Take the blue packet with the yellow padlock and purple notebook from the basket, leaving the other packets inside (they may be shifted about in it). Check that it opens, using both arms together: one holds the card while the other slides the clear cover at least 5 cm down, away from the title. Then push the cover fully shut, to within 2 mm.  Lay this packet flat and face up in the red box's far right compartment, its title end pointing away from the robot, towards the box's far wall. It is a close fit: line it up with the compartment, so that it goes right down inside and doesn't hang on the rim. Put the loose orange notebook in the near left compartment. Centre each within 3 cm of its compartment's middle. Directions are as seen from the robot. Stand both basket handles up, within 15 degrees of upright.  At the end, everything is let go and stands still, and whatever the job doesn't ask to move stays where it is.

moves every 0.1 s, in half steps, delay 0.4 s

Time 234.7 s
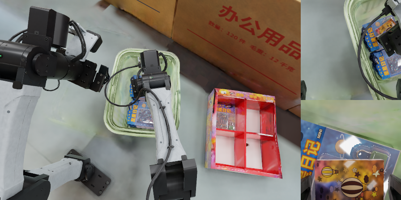C570 R502676327494592539598498520085 L460626319520590539590498457098

R498476501506500501495
R498478501506500501495
R500480500506500501492
R500486500504500499492
R500496500503500500492
R500508500500500500492
R502512499497500500492
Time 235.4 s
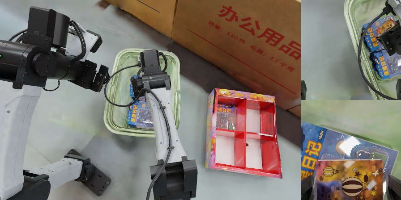C570 R502674327494591540598498520079 L460626319520590539590498457098

R502508499497500500492
R500506500499500498492
R500506500499500498492
R500506500497500500495
R500506500499500498495
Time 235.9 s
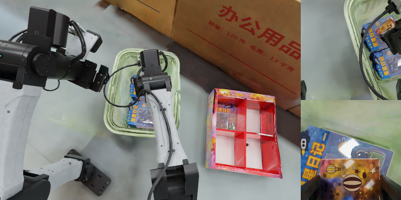C570 R501672328494591542598497520065 L460626319520590539590498457098

R500506500499500498506
R501506502
R500504500
R500504500
R500504500
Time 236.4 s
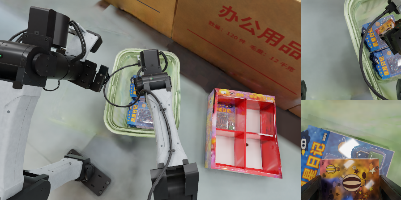C570 R501672327494591542598497520064 L460626319520590539590498457098

R500504500
R500504500
R500504500
R501504502
R501504502
R501504502
R502504499
R502504499
R502490499
R502476499
R502436493504498502500
R505402486508498504500
R512366469516494505500
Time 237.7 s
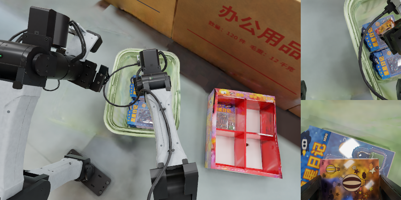C570 R501672328494591542598497520064 L460626319520590539590498457098

R518332457525492507500
R522304446532488509500
R527294443534488510500
R549336432526478501500
R565380423515468494500
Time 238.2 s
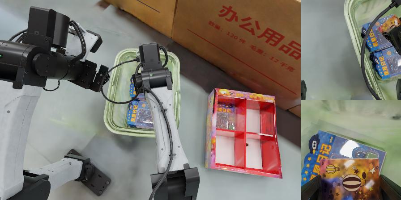C570 R501662327493590544598497522064 L460626319520590539590498457098

R593438404503452480500 L511502494498498501500
R613476390494442472500 L524506489497494502500
R621502378488432464500 L557514473492486503493
R620510372486424461500 L587522456488478504493
R614512371488420459500 L613530441484466505490
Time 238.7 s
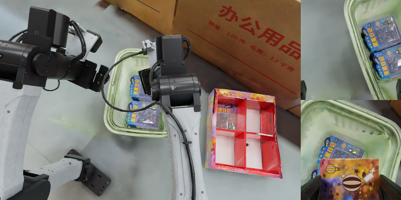C570 R510632317487581557594493532064 L460626319520590539590498457098

R612512368486416458500 L623536434480454507493
R609514368486416461500 L613554441479448508491
R607514372486416461500 L600562454480444510495
R592534382481424471500 L561578472484452509500
R579554392476430478500 L534596485488464507500
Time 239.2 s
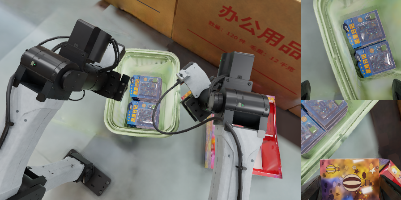C570 R539634298488589544574479564064 L477629310517593533591498460087

R558580410470442493500 L515614494489476506500
R545600422464452502500 L518620497490486503500
R534604438465464506500 L525602504493492498500
R528604447466472510500 L531588505494496495500
R518574457474480509500 L529564506495498494500
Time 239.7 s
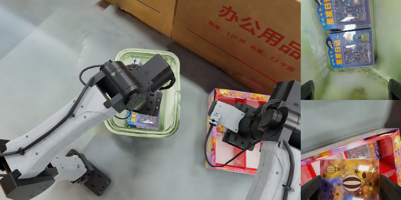C570 R563641279491595529537476590064 L493646300503598521598501480081

R513546468482486506500 L525548504495500496500
R504522472488492504500 L520528503
R498510477491496504500 L516516501
R496506478494500505500 L509512498
R495506476494502505500 L504512495
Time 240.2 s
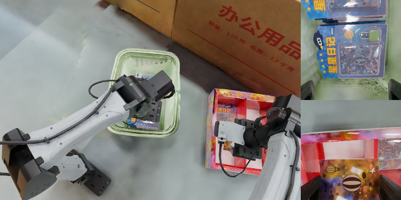C570 R570658272485598509519494598064 L494663299500599516599502484081

R495506479494502505500 L504512495
R493506478492502506500 L502512493
R496502481494502505500 L501510494
R494500485495502504500 L500506497
R492500486 L500502497
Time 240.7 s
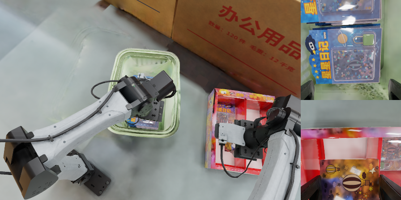C570 R571660271485599507515495599064 L496665300503599516599499484081

R493498490
R495494496
R499492498
R500492500
R500492503
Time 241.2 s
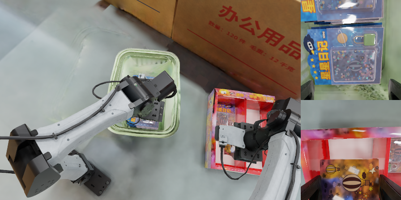C570 R571662269483598504516499599064 L496667300502599514599500484081

R501492502
R501494502
R501494502
R501494502
R501496502
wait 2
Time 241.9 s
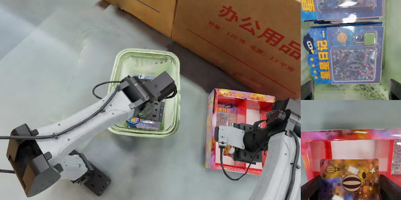C570 R570662268482598503516500599064 L496667299502599514599501484081

hold
R502514503 L512510509504500495500
R504526502 L522522516505500494500
R506560501500498500500 L522544516505500494500
R510586500 L519562513504500495500
R512604503 L510560507
R518608511506496495500 L506550505502500496500
R519604516508496494500 L506534505
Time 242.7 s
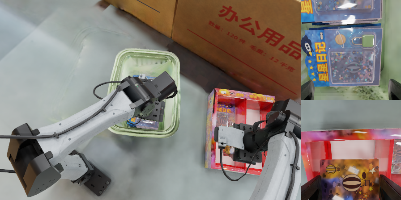C570 R570663268482598503516500599064 L498668300502599515599500484081

R519600519508496494500 L505526504503500498500
R516580518506498495500 L502518503
R513568515 L501512502500500500500
R510550510 L501508502
R506540505 L501506502
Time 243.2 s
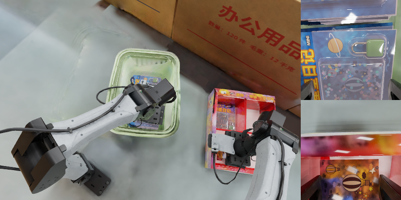C570 R570680265481598502515501599064 L497678300502599514599501484081

R503534500 L500504503502500499494
R500532497 L502502503502500499494
R499532496494498505500 L501502502502500499489
R498532494494498505500 L500502503502500499489
R496528495495498504500 L500502503502500499489
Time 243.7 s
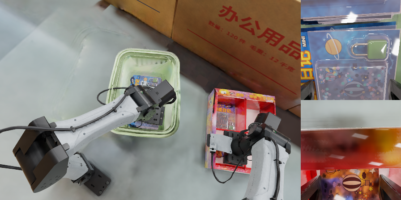C570 R572686268484599506515496599064 L497680300501599514599501484079

R498516497 L498502501500500500489
L498502501500500500494
L498502501500500500494
R501500502500500500514 L498502501500500500494
R500498500500500500508 L500502500500500500504
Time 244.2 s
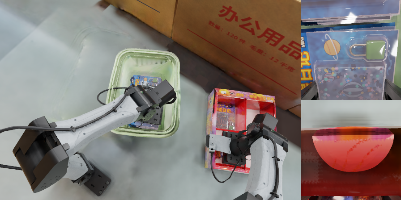C570 R571690267482598504515499599064 L498680300502599514599501484069

hold
hold
hold
hold
hold
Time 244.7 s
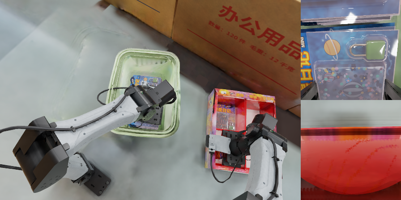C570 R572690267483598504514498599074 L498680300502599514599501484069

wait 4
R500480500 L499486498
R499462498 L498472497
R500418500 L498444494
R500382500 L498418491
R494356502504512499500 L504412519
R482346499507524500500 L503420545502498496500
R466348498511544502500 L501446576502496499500
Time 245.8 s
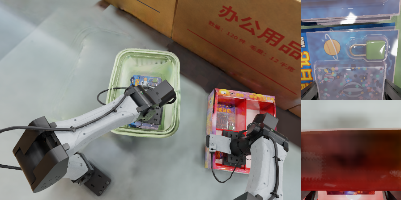C570 R571688267482598503514500599072 L498680300502599514599501484069

R455354503516560505500 L496472600
R452360508519570506506 L500488612496498505500
R449364518522572506506 L504488614
R454380522522566506506 L505490588
R460396520520560507500 L503498562500504500500
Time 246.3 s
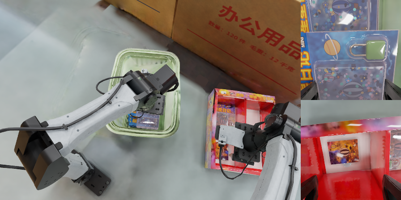C570 R573664269486599510526494596072 L499669308503599516599499487069

R468422514515546507500 L500506527
R474442512514534505500 L503510515
R479460508511522504500 L504500512
R485468506511512502500 L503496510
R489470508512506499500 L500494507
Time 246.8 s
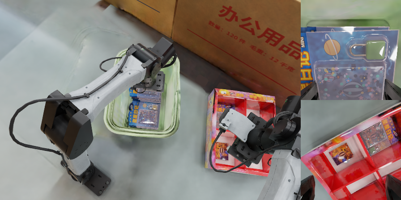C570 R566643272493597524560485579080 L500672326500599514599501490069

R490470510513504498500 L499494506
R490470510513502498500 L498494504499502498514
R491470512513502498500 L498494504499502498508
R491472512512500496500 L498494504
R496480511510500497500 L500494503
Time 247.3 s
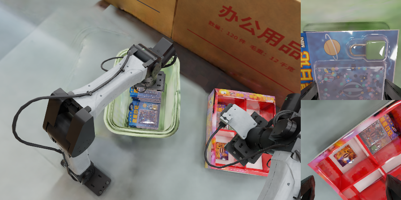C570 R565641271493597524569487572080 L500673327501599515599501489069

R499492508 L503494500
R502500506 L503494500
R504504505 L501494502
R502506503 L500480497
R503506500 L500464493
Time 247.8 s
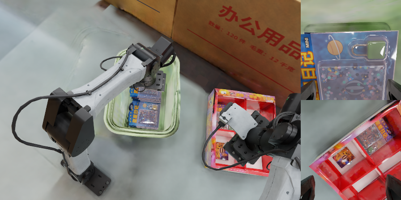C570 R563637272494596529569483570080 L500673328502599514599500488077

R502506499 L497426482504500499500
R502506499 L496394471508500501500
R488506504497506502500 L491360457517500500500
R476504511498510504500 L488330449524498499500
R439502528502526509500 L477324445524494492500
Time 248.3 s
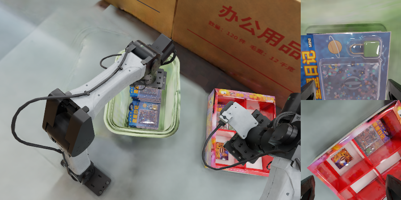C570 R563636273495595530569482570080 L500669328502599515599500488077

R408500540503542510500 L464334452522488486500
R375492557508560514500 L430382472504472462500
R364484568512576513500 L406420490491462437500
R361484575513588515500 L390432502489458414500
R367486578512596516500 L402424502497462398500
